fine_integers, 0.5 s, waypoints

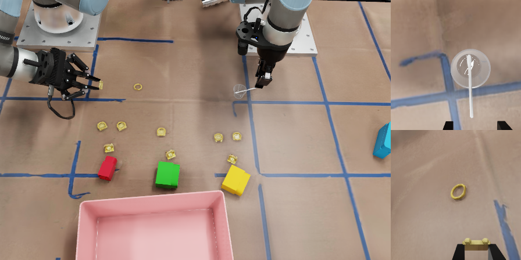R 291 -217 50, -22 72 -65, 89 -12 -43, 20. L 294 256 85, 0 -2 -100, -99 16 -1, 36. Camera 866 16 804, -49 6 -87, 2 100 6
29120,-21697,5015,-18637,-13589,-3453,2036,29374,25640,8503,20298,-23834,250,3569

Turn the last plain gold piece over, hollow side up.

29124,-21768,3937,-13157,-17825,-7369,1045,29369,25639,8485,20297,-23831,248,3554
